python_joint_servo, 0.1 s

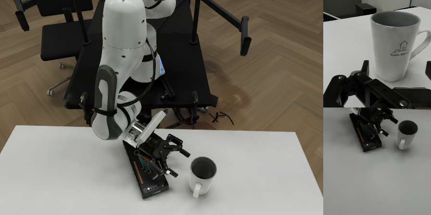R joints 1 40 -9 -138 116 101 4, 486 141 77, 51 82 -28, 85 -53 -1, 87. Camera 913 56 827, -68 1 -73, 2 100 0
arm.servo_j([0.023, 0.698, -0.152, -2.413, 2.019, 1.771, 0.075])
arm.gripper.move(0.087)

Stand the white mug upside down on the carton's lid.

arm.servo_j([0.047, 0.704, -0.115, -2.383, 2.069, 1.808, 0.085])
